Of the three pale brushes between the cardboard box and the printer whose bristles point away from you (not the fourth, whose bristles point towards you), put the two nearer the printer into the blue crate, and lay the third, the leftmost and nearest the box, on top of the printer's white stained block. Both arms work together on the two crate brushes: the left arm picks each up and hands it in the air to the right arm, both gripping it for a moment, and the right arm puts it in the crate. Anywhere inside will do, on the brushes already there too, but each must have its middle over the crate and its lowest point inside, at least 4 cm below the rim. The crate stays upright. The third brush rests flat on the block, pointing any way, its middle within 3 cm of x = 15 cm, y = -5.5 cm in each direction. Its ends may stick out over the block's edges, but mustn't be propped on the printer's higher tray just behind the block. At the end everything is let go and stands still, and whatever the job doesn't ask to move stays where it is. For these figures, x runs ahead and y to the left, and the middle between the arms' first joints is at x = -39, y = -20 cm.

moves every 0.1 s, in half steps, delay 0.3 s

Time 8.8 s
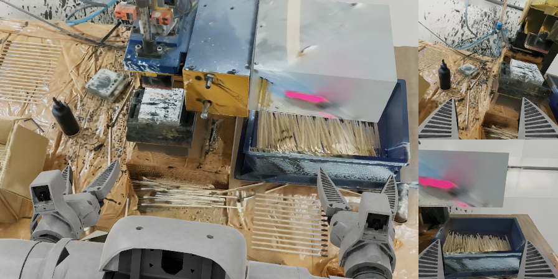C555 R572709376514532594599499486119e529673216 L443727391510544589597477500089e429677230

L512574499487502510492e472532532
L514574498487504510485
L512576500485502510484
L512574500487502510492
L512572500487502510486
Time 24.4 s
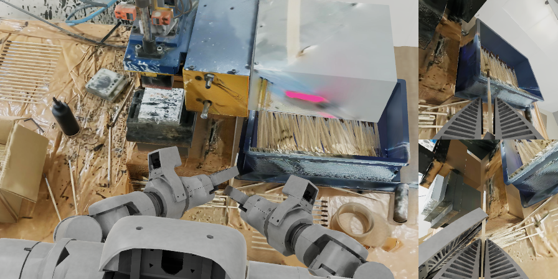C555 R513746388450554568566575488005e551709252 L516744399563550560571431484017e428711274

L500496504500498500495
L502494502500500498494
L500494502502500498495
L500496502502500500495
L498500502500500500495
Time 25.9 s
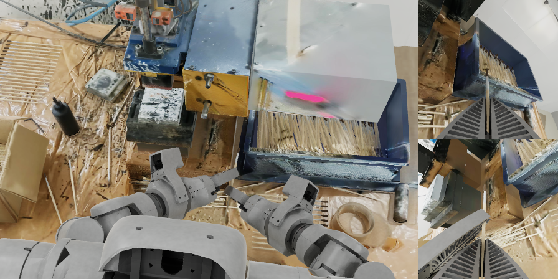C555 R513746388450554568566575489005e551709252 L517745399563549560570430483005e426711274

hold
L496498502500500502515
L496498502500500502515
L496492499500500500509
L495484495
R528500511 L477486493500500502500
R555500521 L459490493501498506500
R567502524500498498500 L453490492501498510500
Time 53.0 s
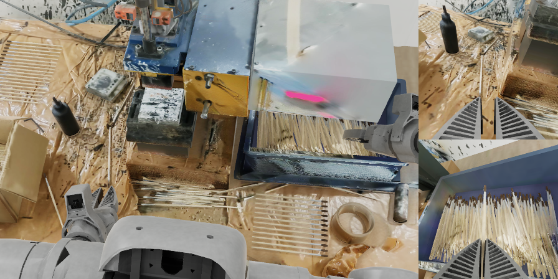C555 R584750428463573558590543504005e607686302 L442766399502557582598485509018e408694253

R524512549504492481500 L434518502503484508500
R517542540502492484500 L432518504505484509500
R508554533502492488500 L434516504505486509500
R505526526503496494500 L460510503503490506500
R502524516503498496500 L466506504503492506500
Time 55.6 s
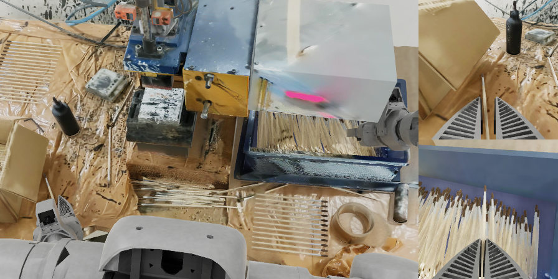C555 R594772445478581554597515518005e599687320 L408779399470551581594500535018e416698254

hold
R500498500500500498514 L498504502
R500498500500500498512 L496512502
R504500500500500498508 L494516503
R506498497 L495516505
R505480493499502504500 L496512502
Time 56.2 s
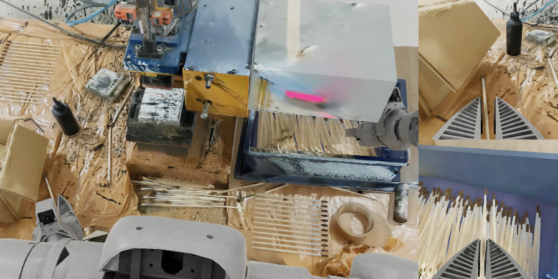C555 R593772445477581554597514519011e599686320 L408779399469550581593500536018e416698254

R504462487499506508500 L500510502
R502452486499506510500 L500508502
R506458481499506508500 L502506502
R506456483499506510500 L502506502
R506456481499506510500 L502506502
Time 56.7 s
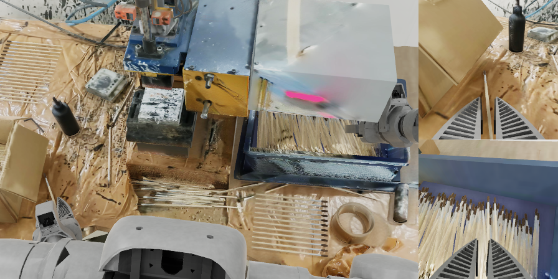C555 R593766445475580555597518518015e601685319 L407782399469550581593500536018e416699256

R506476487499504506500 L502504502
R506480487499504504500
R500474488499504506500 L502502500
R503472490499504506500 L502504500
R503486492 L502502500
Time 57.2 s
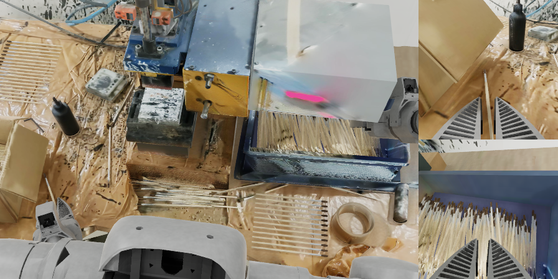C555 R593757442472578556596524514015e604683316 L407782399469550581593500536018e416700256

R505486493
R503484494498502502500
R503484494499504504500
R503486496 L502502500
R503488494
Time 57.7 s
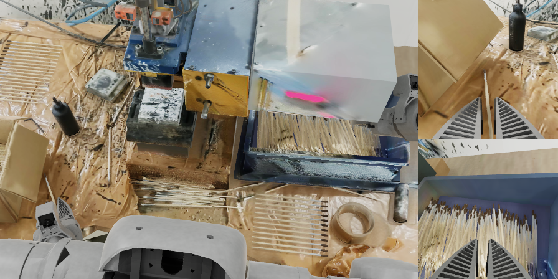C555 R593752440470577556595527513015e606682314 L407783399469550581593500536018e416700256

R501488494500502502500
R501488496
R503492496498502502500 L502504500
R504494498e510488497
R504494500e510490497
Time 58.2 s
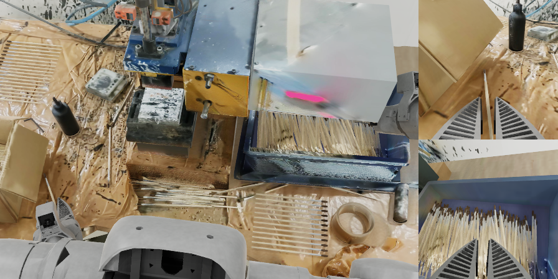C555 R593749439469576557595530511015e607682314 L407783399469550581593500536018e416700256

R509490505
R505490505
R503492506
R502490504
R502492504
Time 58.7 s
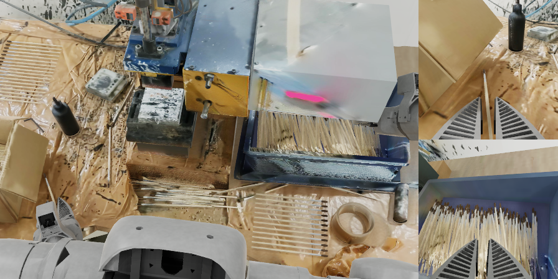C555 R593749438469577556595530511015e608681313 L407783400469550581593500536018e416700256

R502492504
R502494504
R502494504
R502494504
R502494504
R502494504
R502496502
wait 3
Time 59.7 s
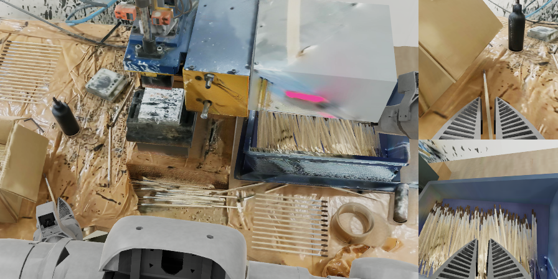C555 R593748438469577556595530510015e608680313 L407783400469550581593500536018e416700256

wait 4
L500502500500500500495
L500502500500500500495
L502504498500500500494
L502502498500500500495
L502502498498500500495
L502502498498500500495
L500502498500500500495
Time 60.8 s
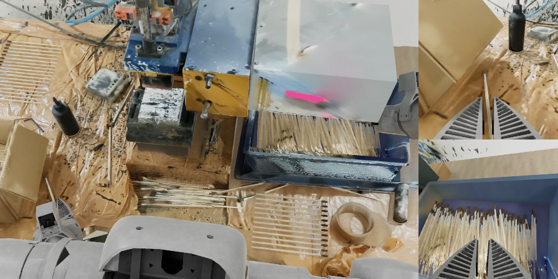C555 R593748438469577556595530510015e608680313 L407783400469549581593500536012e416700256

L500502498500500500495
hold
hold
L500502498498500500507
L530466494500504500500
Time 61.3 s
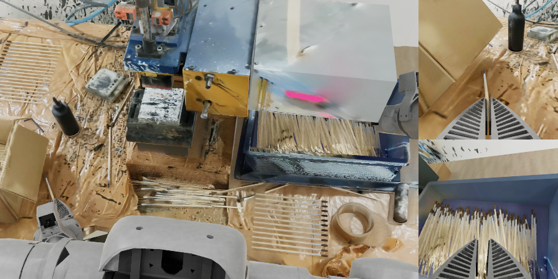C555 R593748438469577556595530510015e608680313 L407783400469549581593500536004e416699256

L561430488500508500500
L557408491500520500500
L540406497500532500500
L534410502500540502500
L536414501500542502500
L538414501500542500500
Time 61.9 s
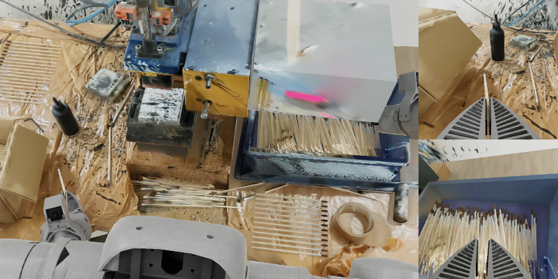C555 R593748439469577556595530510015e608680313 L417769399478549584597499526004e413695251

L540414501500542500500
L543416503500542502500
L543420505500542502500e449452510
L550428512498542500500e453468524
L555436517498540500500
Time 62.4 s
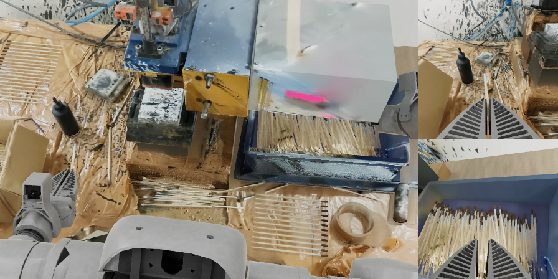C555 R593748439469577556595530510015e608680313 L425747401508548587600499491004e395680248

L562442531502540500500
L565448536502542500500
L560462543502538502500
L558470545502534502500
L547478536502526502500
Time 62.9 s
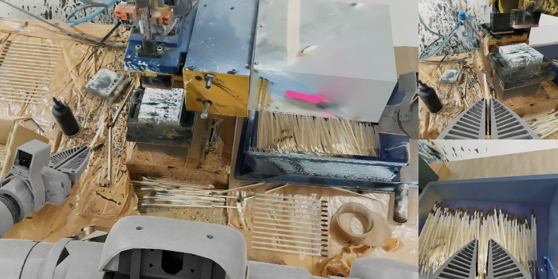C555 R593748439469577556595530510015e608680313 L438731405539548579590498457004e383672257

L545478537502526502500
L555480539502528500500
L550476542502526502500
L550476548504522501500
L555482552504518500500
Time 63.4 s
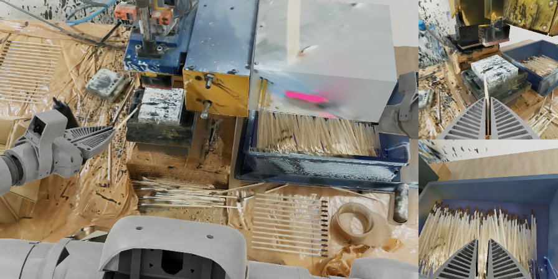C555 R593748439469577556595530510015e608680313 L452726414558548566575499434004e374672277

L555480552504516500500
L535478542504512501500
L529482537504508501500
L530492531504506500500
L528492531504506500500
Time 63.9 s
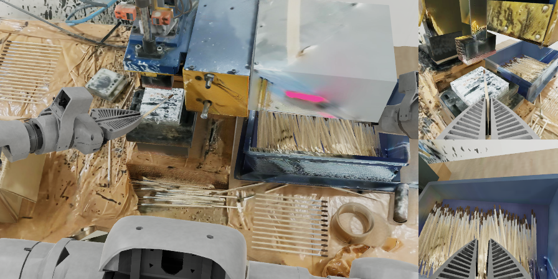C555 R593748439469577556595530510015e608680313 L465724423569548555563499422004e372671298

L520492528
L515490524504504500500
L510492515
L503496512
L503504506
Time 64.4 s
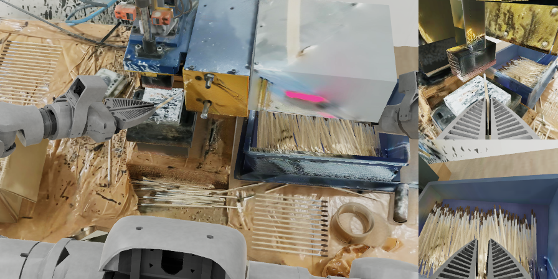C555 R593748439469577556595530510015e608680313 L472725428571548551559499419004e373671308

L502506504
L502506504
L500504502
L500502502
L500502502
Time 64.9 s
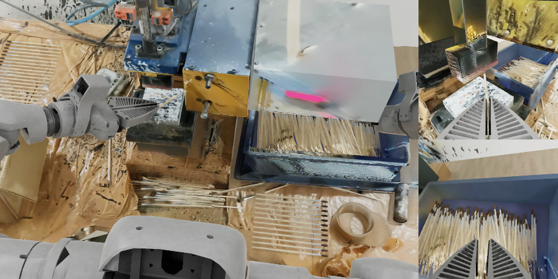C555 R593748439469577556595530510015e608680313 L473726430572547551558500419004e373672310

L502504500
hold
hold
hold
hold
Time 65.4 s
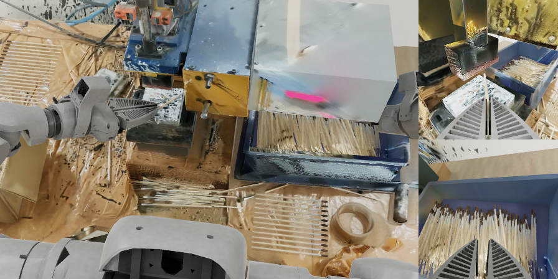C555 R593748439469577556595530510015e608680313 L473727430572547551558500419003e374673310

R500496484 L500500500500500500516
R502494468 L500500500500500500516
R502500453 L498498500500500500511
R502504449 L498496500
R502504451 L494484497
R502506449 L489470493
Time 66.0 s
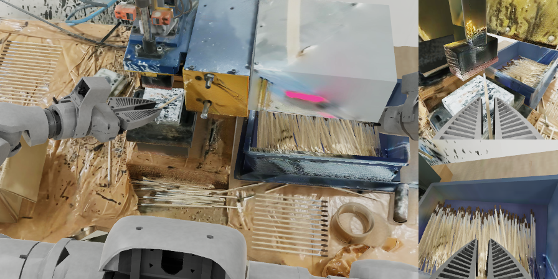C555 R594746436469576557595531510015e610680309 L473727430572547551558500419017e374672310

R500506454 L473476475
R501508458 L461490463
R500508466 L465500458
R499508478 L484502472
R498508482 L487500477
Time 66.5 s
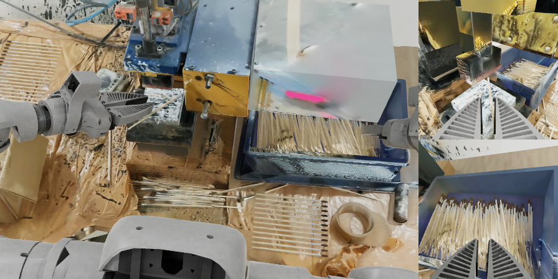C555 R594744427469576557595531510015e614677300 L469722430572546552559501419019e372670308

R498502482 L484494482
R498504482e496510486 L483496480
R498506484e493514491 L486496484
R496514482 L490496487
R498510484 L493496489
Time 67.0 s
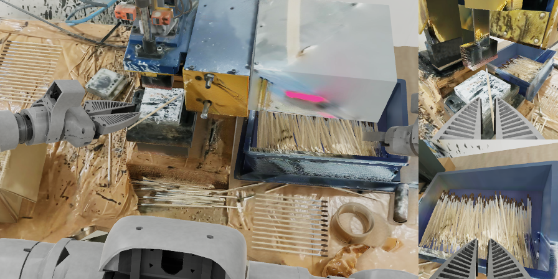C555 R595744422469576557595530510015e615676295 L462722423572547552558500419019e371668300

R499508488 L495496491
R499506488 L495494493
R499504490 L493494493
R497502490 L493494493
R495502493 L497496494
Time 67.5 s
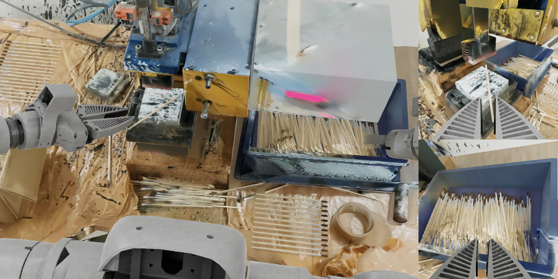C555 R595744420469576557595530510015e615677293 L459722420572547551558500419019e370667296

R495504495e494510499 L502496498
R498504496e494512501 L504494500
R497508494 L502494500
R497506494 L502494500
R500506496 L502494500
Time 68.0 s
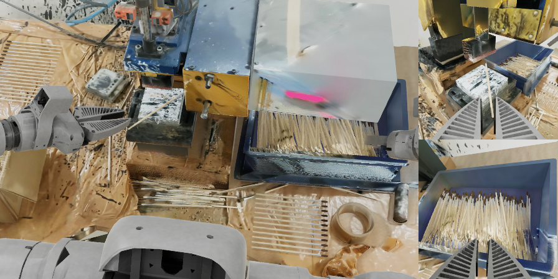C555 R595743419469576557595531510015e615677292 L457722419572547551558500419019e370667295

R500506496 L502494500
R498506496 L502494500
R498506496 L502496500
R498506496
R500504496
R500504496
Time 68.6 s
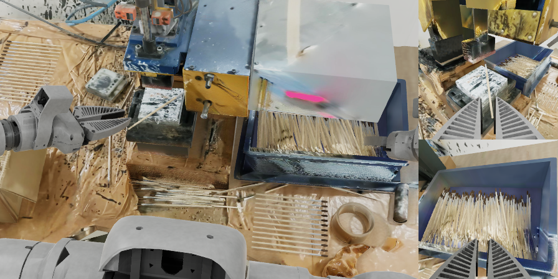C555 R595744419469576557595531510015e614678292 L457722419572547551558500419019e370667295

R500506496
R500506496
R500504496
R498504496
R498504496
R498504496
R498504496
R498504496
R500504498
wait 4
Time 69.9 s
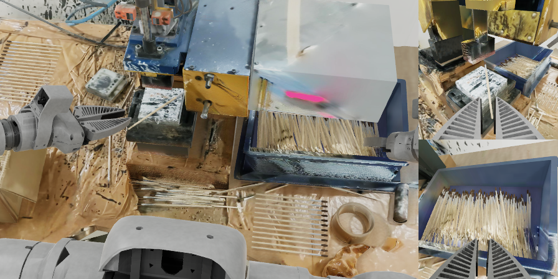C555 R595744418469577557595530510015e614678293 L457721419572547551558500419019e370667295

done
